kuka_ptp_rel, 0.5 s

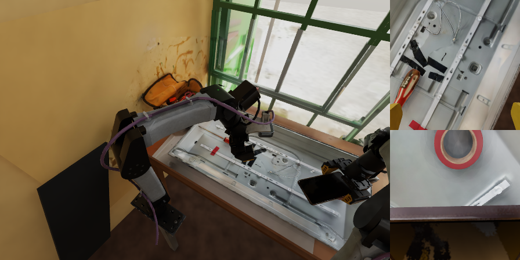R joints -5 121 110 -84 -5 40, 385 -266 114, -9 9 -99, -71 -70 0, 87. L joints -26 84 82 -58 17 33, 299 53 227, 29 -47 -83, -89 -46 -5, 92. Camera -119 4 722, 56 36 -75, 54 -84 0

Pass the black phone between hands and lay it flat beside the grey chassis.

R: PTP_REL {A1 -9.84, A2 1.11, A3 1.81, A4 0.60, A5 2.73, A6 -21.00}
R: GRIP(46.3)
L: PTP_REL {A1 0.08, A2 -0.08, A3 0.07, A4 -0.13, A5 -0.05, A6 0.22}
L: GRIP(93.0)
